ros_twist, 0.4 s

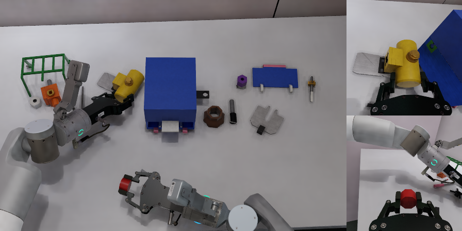R 427 49 91, 40 92 -1, 91 -39 12, 26. L 679 59 36, 63 -63 -45, -50 -77 38, 44. Camera 114 -25 1039, 45 -4 -89, -9 -100 0

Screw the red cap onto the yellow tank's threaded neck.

right_twist: {linear: {x: -0.020, y: -0.044, z: 0.012}, angular: {x: -0.27, y: -0.35, z: 0.43}}
right_gripper: {position: 0.000}
left_twist: {linear: {x: -0.022, y: 0.004, z: 0.059}, angular: {x: 0.07, y: -0.01, z: -0.06}}
left_gripper: {position: 0.000}
